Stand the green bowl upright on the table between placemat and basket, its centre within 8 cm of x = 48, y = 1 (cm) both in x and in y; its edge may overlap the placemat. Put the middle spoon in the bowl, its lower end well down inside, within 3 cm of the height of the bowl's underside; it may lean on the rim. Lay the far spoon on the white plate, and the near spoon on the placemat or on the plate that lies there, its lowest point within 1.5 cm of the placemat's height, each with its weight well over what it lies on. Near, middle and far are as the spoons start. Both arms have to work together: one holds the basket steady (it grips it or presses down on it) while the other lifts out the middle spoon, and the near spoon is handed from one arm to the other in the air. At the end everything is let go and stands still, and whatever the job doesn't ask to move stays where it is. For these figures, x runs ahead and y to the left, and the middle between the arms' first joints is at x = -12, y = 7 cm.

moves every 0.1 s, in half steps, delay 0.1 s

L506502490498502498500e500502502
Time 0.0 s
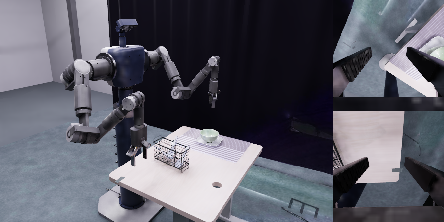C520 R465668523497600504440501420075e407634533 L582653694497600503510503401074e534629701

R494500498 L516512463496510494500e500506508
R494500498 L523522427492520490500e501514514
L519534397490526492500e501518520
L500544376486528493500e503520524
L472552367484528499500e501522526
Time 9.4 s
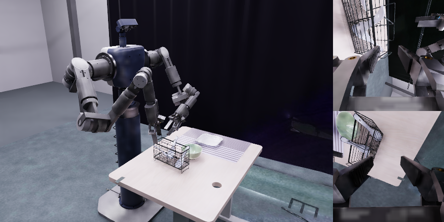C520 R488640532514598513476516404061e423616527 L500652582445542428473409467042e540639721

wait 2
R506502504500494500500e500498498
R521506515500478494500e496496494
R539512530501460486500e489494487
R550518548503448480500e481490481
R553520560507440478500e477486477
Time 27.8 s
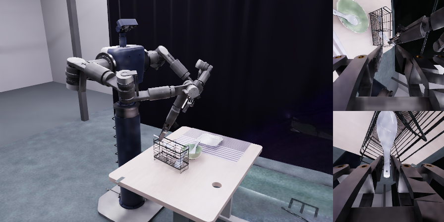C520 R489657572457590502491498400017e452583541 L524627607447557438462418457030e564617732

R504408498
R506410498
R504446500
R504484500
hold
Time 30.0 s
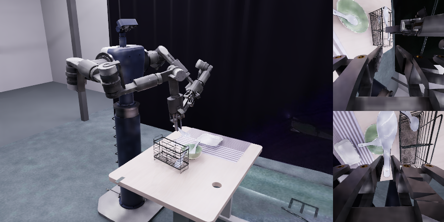C520 R517646580514598515420520443017e438573524 L524627607447557438462418457030e564617732

R517490531521536485490e467500474
R513486533521534487490e469500475
R509484530520532491490e473500479
R505484530520526491490e473500481
R503486528520524493490e475500483
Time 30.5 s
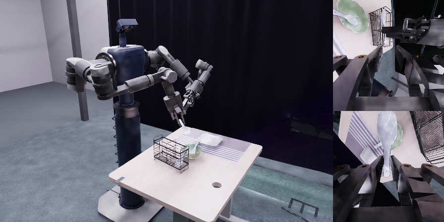C520 R521642590533591526410538478017e430573518 L524627607447557438462418457030e564617732

R499488524518520497490e479500485
R499488518514514497490e482498489
R499490512510510496490e486498491
R498496506506506498490e492500496
Re498500500
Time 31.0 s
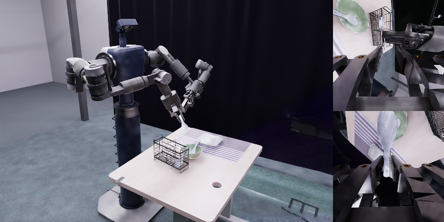C520 R521639595540585533410544497017e426573515 L524627607447557438462418457030e564617732

hold
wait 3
R512476511
R521454519
R523456521
R519472521
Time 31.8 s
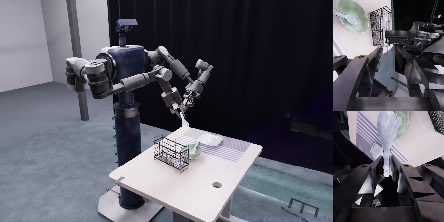C520 R523634597540585533410543499017e427571516 L524627607447557438462418457030e564617732

R513482515
R510490510
R504494506
R502498502
hold
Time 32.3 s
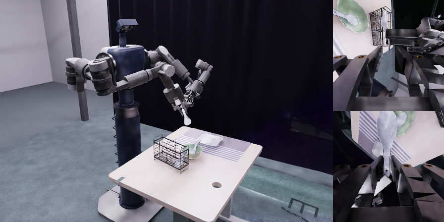C520 R526631600541585533410544499017e431569518 L524627607447557438462418457030e564617732

hold
L500500500500500500470
L500500500500500500470
L500502500500500500481
hold
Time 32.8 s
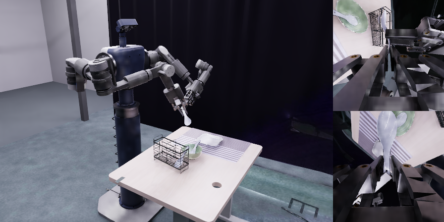C520 R526631600541585533410544499017e431569518 L524627607447557437461418458005e564617732

hold
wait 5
R500500500500500500520
R500500500500500500520
R500500500500500500518
R500500500500500500505
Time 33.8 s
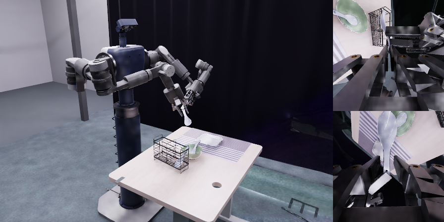C520 R526631600541585533410544499033e430569518 L524627607447557437462418457004e564617732

hold
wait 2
R486474491
R475448481
R485454483492494506540
R493472488485488513540
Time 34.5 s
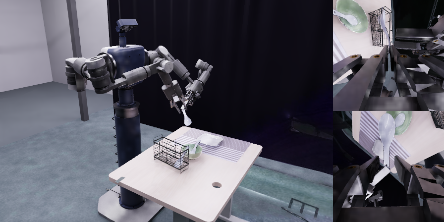C520 R523625598539586533409542497041e430565518 L524627607447557437462418457004e564617732

R498478498485486513529
R500478500487486513510
R498478500485484515500
R498478500485484515500
R502486504492492508500
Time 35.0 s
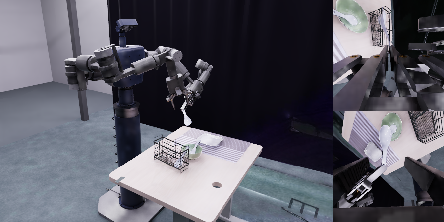C520 R521619595522594525406527479074e438556525 L524627607447557437462418457004e564617732

R504494504
hold
hold
hold
L506506502e498504500
L517522513500502502496e490520506
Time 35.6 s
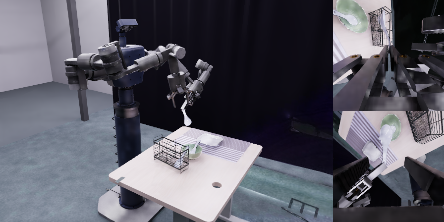C520 R521618596519595523406525477074e442554529 L524627607447557437462418458004e563618732

L531544527500504504496e475540515
L540568544500506506496e463560524
L541586558498506510496e451572532
L537600576497506514496e438578539
L526612591497508516496e430580545
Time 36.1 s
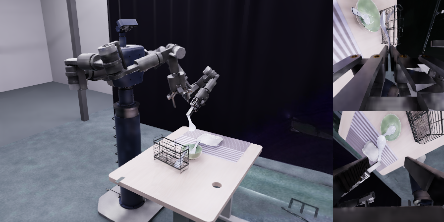C520 R521618596519595523406525477074e442554529 L534643619441555440461416461004e555630738

L514612599495508518496e424574547
L499606606493506520496e422568548
L487594604491504518496e424558547
L482578591491502516496e432546541
L483556569493502514496e449532530
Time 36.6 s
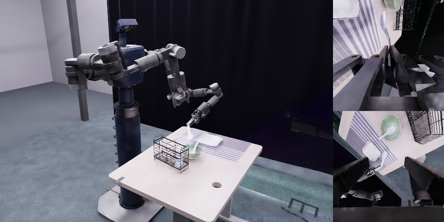C520 R521618596519595523406525477074e442554529 L535670646430542442470409471004e537647749

L488534542496500510496e469518517
L495512516e486508507
L498502502
hold
hold
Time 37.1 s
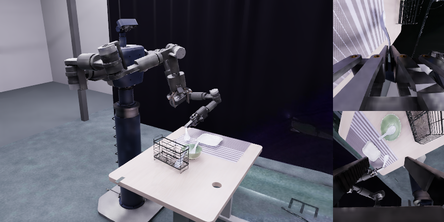C520 R521618596520595523406525476074e442554529 L533676654428536441475407473004e531651753

hold
R506500496500500498500e500502500
R529498485496498494500e508506506
R555496470490494492500e521510519
R576496459484494489500e533514532
R586498450482494489500e538518540
R589504442480492493500e544522550
R579514434478492499500e545524558
